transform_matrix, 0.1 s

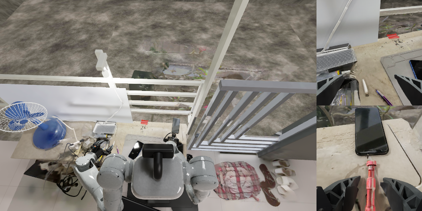R 354 -120 14, 62 -17 -77, -26 -97 1, 37. L 257 399 142, 76 -32 -57, -37 -93 3, 79. Camera -112 -11 1338, 52 2 -86, 3 -100 -1
right matrix: 0.742 -0.262 0.618 0.354 -0.197 -0.965 -0.173 -0.120 0.641 0.007 -0.767 0.014; gripper: 0.037
left matrix: 0.535 -0.372 0.759 0.257 -0.190 -0.928 -0.321 0.399 0.824 0.028 -0.567 0.142; gripper: 0.079

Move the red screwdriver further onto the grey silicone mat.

right matrix: 0.740 -0.262 0.620 0.354 -0.198 -0.965 -0.172 -0.118 0.643 0.004 -0.766 0.012; gripper: 0.000
